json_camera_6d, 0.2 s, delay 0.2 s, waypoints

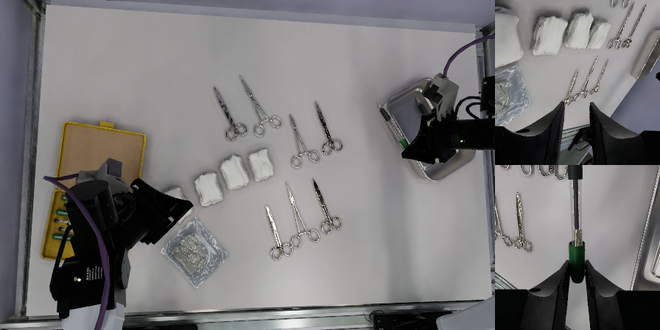R 352 -32 774, -58 -6 81, 75 -42 51, 14. L -127 81 674, 36 -40 84, 62 -57 -53, 24. Camera 850, 13 -10 -99
{"right": {"position": [0.352, -0.032, 0.774], "rotation": [-0.308, -0.907, -0.287, 0.754, -0.417, 0.508], "gripper": 0.014}, "left": {"position": [-0.127, 0.081, 0.674], "rotation": [-0.696, -0.717, -0.041, 0.622, -0.573, -0.534], "gripper": 0.024}}

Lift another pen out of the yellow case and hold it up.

{"right": {"position": [0.397, -0.042, 0.776], "rotation": [-0.323, -0.892, -0.316, 0.803, -0.435, 0.408], "gripper": 0.000}, "left": {"position": [-0.188, 0.101, 0.674], "rotation": [-0.779, -0.626, -0.032, 0.600, -0.730, -0.327], "gripper": 0.026}}
